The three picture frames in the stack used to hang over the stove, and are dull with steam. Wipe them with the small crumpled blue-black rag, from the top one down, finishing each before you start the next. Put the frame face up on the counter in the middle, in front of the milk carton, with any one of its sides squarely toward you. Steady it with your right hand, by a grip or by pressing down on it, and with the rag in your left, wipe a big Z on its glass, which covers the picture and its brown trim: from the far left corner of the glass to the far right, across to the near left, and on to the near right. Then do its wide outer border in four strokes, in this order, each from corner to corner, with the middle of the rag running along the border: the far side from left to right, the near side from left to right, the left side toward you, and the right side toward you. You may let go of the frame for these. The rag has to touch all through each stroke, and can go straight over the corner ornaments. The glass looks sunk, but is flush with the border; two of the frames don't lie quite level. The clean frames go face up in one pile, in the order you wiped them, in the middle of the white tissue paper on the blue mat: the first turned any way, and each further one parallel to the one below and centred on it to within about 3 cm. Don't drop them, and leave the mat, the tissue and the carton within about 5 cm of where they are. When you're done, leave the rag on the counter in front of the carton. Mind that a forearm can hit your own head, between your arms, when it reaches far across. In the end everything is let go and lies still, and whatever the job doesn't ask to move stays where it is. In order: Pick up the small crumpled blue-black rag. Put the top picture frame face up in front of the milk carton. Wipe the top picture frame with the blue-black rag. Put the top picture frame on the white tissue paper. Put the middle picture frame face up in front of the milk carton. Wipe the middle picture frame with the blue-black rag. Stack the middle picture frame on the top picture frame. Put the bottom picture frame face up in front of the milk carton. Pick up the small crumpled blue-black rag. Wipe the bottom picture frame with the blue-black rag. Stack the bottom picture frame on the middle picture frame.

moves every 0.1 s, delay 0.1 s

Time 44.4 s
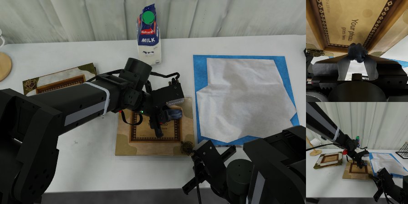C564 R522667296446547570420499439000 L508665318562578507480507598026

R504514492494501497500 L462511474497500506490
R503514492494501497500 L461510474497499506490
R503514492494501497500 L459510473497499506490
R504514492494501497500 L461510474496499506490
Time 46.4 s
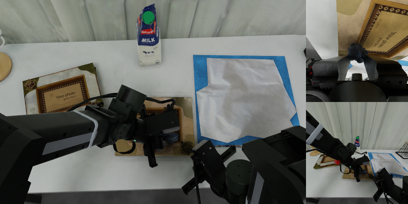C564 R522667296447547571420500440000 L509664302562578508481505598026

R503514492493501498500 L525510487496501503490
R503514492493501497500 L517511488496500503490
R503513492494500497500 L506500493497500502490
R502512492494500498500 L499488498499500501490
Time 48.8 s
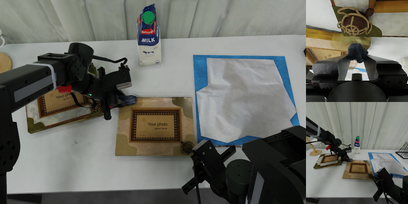C564 R522667296447547570420500440000 L477666332559580507479507598026

R504514492494500497500 L529510490497502500490
R504514492494500497500 L540510488497503499490
R504514492494501498500 L543510486497502500490
R504514492493501497500 L542510487496501500490
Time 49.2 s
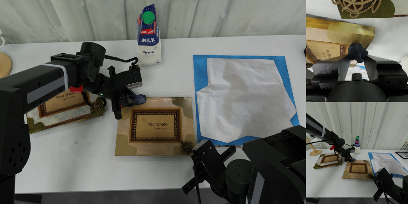C564 R522667296446547570420500439000 L486666333561579507481506598026

R504514492493501497500 L541510488496501501490
R504514492493501497500 L541511488496501501490
R504514492494501497500 L540511489496500502490
R504514492494501497500 L539511489496500502490
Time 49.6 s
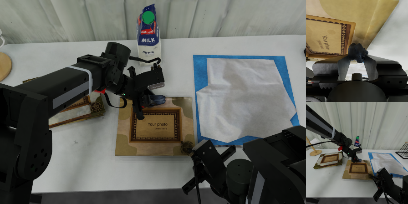C564 R522667296446547570420500439000 L503666333561579507481506598026

R504514492494501497500 L539511488496500502490
R504514492494501497500 L540511488496500502490
R504514492494501497500 L538511488497501502490
R504514492494501497500 L524511488496501502490
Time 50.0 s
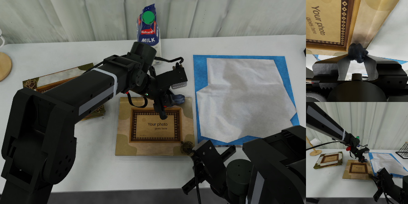C564 R522667296446547570420500439000 L515666333561579507481506598026

R504514492494501497500 L518512489496500502490
R503513492494501497500 L517512490496500502490
R503513492493501497500 L517512489497501502490
R501499496497500499500 L509499493498501501490
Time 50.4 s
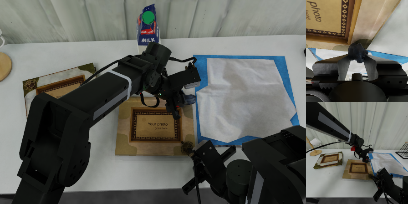C564 R522667296447547571420500440000 L523666332561579507481507598026

R499486501500499500500 L500485499500500500490
R499487501 L497487500
R498491503 L499490502
R498495501 L500495502
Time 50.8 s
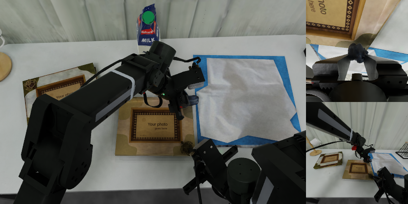C564 R522665295448550569420499440000 L524664331560579506481507598026

R498494502 L500496501
R498494503 L501496501
R498494503 L501496502
R498495502 L501496502
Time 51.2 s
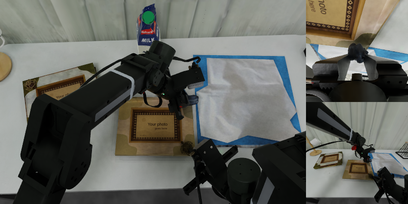C564 R522665295448550569420499440000 L524664331560579506481507598026

R499496502 L501496502
R499497501 L500498501
hold
hold
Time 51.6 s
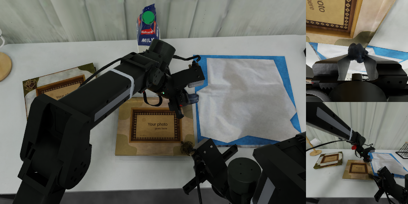C564 R522664296447548570420500440000 L524663332561579507481507598026

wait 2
R508496498500500500514 L489498490
R516491497500500500510 L476497482
R518491496500501500507 L475494484
R517492495499500500510 L475494486
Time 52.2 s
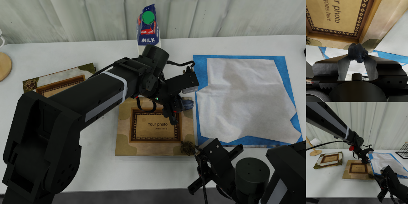C564 R527661295448547571420500440011 L517662326560580505480509598026

R518492494499499500510 L473497482
R517492495499499500507 L477498482
R517493494498499499512 L476497483
R518492493498499500511 L473497481
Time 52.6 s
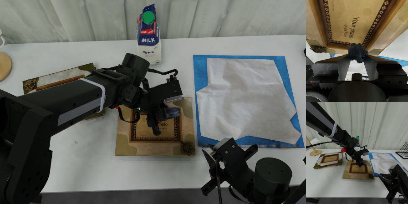C564 R533656294447547571420500440025 L507662318560579506480508598026

R517494493498499500506 L475497483
R516494493498499500512 L475497483
R517492493499499500512 L474498480
R516493494499499500507 L475498482
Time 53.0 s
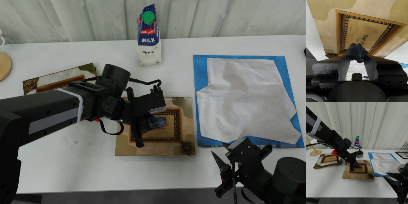C564 R540653293447547571420500440038 L497661311561579506480508598026

R508498495 L475498482
R501501496 L473497480
R500502498 L475497482
L475500482
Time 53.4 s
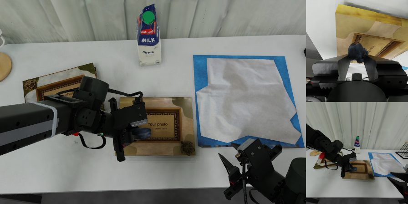C564 R543651292447547570420500440042 L486660302561579506479508597026

L474504479
L475505480
L485508488500501500490
L495512495500501501490
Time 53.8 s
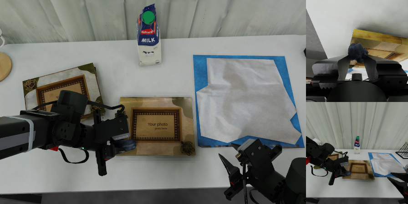C564 R543652291447548570420500440042 L477662296561579506479508597026

L497513496499501503490
L495512494499500504490
L510509494499501503490
L525508493498501501490
